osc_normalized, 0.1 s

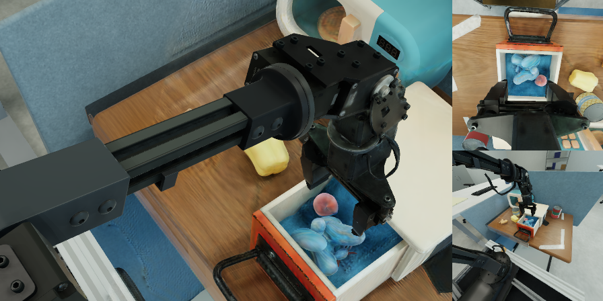R 261 2 142, 0 0 -100, -6 100 0, 50. Camera 32 -154 593, 33 47 -82, 82 -57 0

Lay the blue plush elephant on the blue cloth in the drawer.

[0.000, 0.000, 0.000, 0.000, 0.000, 0.000, -1.00]
